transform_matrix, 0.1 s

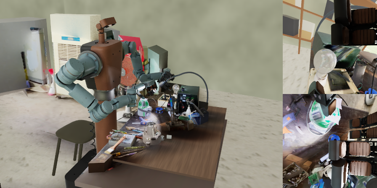R 248 172 135, 17 -1 -99, -46 -89 -7, 51, tips -73 -70 110, -83 -131 118, -61 -144 115, -14 -82 62, 5 -92 52. L 366 419 144, 80 2 -60, 32 -86 40, 147, tips -81 47 121, -118 210 87, -92 222 82, -12 82 61, 8 92 53. Camera 862 -1613 842, -32 88 -34, 94 34 0
right matrix: 0.872 -0.460 0.166 0.248 -0.465 -0.885 -0.005 0.172 0.149 -0.073 -0.986 0.135; gripper: 0.051; thumb: -0.073 -0.070 0.110; index: -0.083 -0.131 0.118; middle: -0.061 -0.144 0.115; ring: -0.014 -0.082 0.062; little: 0.005 -0.092 0.052
left matrix: 0.509 0.324 0.798 0.366 0.514 -0.858 0.021 0.419 0.691 0.399 -0.603 0.144; gripper: 0.147; thumb: -0.081 0.047 0.121; index: -0.118 0.210 0.087; middle: -0.092 0.222 0.082; ring: -0.012 0.082 0.061; little: 0.008 0.092 0.053

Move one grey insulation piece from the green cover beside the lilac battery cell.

right matrix: 0.869 -0.449 0.208 0.256 -0.455 -0.890 -0.021 0.173 0.195 -0.076 -0.978 0.140; gripper: 0.073; thumb: -0.074 -0.066 0.114; index: -0.090 -0.144 0.119; middle: -0.067 -0.157 0.116
left matrix: 0.508 0.324 0.798 0.366 0.515 -0.857 0.020 0.421 0.690 0.401 -0.602 0.145
